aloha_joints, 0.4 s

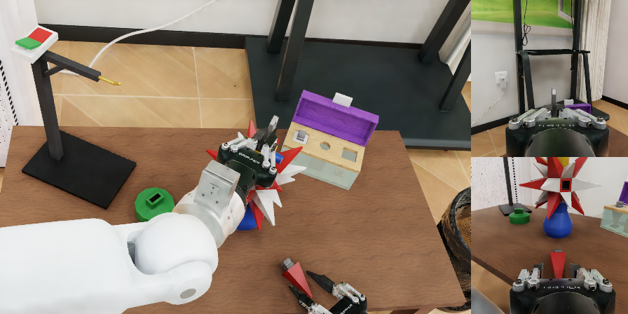R joints -23 34 -93 107 41 33 46, 338 -108 293, 79 51 -35, 54 -84 0, 44. L joints 10 -38 65 -121 -60 -7 -40, 498 -25 534, 81 -57 -17, -57 -82 1, 7. Camera 3 199 1130, 58 -21 -79, -13 -98 16
[0.172, -0.664, 1.131, -2.120, -1.052, -0.121, -0.696, 0.07, -0.405, 0.592, -1.616, 1.866, 0.711, 0.581, 0.807, 0.43]

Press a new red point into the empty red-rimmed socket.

[0.175, -0.662, 1.134, -2.116, -1.057, -0.116, -0.699, 0.00, -0.407, 0.616, -1.596, 1.845, 0.737, 0.573, 0.797, 0.44]
